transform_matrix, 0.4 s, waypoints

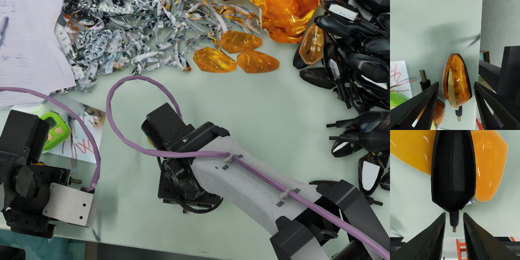R 191 -38 28, -1 -1 -100, 2 -100 1, 30. L 133 188 27, 2 -19 -98, -100 5 -3, 62. Camera 4 -3 839, 36 -4 -93, 13 -99 9
right matrix: 1.000 0.021 -0.009 0.191 0.021 -1.000 -0.006 -0.038 -0.009 0.006 -1.000 0.028; gripper: 0.030
left matrix: -0.050 -0.999 0.020 0.133 -0.980 0.045 -0.192 0.188 0.191 -0.029 -0.981 0.027; gripper: 0.062

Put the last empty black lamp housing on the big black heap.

right matrix: 1.000 0.017 -0.009 0.191 0.017 -1.000 -0.005 -0.038 -0.009 0.005 -1.000 0.027; gripper: 0.028
left matrix: -0.050 -0.999 0.021 0.133 -0.980 0.045 -0.192 0.188 0.190 -0.030 -0.981 0.027
